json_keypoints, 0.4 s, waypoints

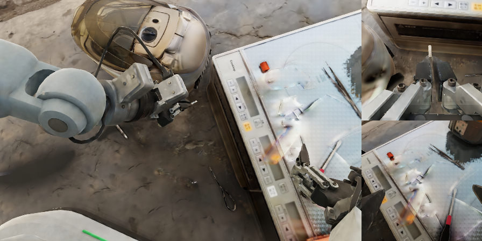R 352 -320 382, 75 6 -66, 9 -100 0, 101. L 385 -43 248, 41 -43 -80, -72 -69 0, 5. Camera 217 -133 864, 20 15 -97, 36 -93 -7
{"right": {"points": [262.4, -327.3, 462.0, 346.7, -259.3, 382.5, 357.1, -379.8, 382.4]}, "left": {"points": [336.1, 8.3, 344.2, 376.1, -52.0, 247.7, 394.1, -34.8, 247.6]}}

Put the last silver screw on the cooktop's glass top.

{"right": {"points": [262.3, -327.2, 462.0, 346.5, -259.3, 382.3, 356.8, -379.8, 382.3]}, "left": {"points": [414.1, -120.2, 331.2, 454.7, -181.8, 236.0, 469.7, -168.7, 236.1]}}
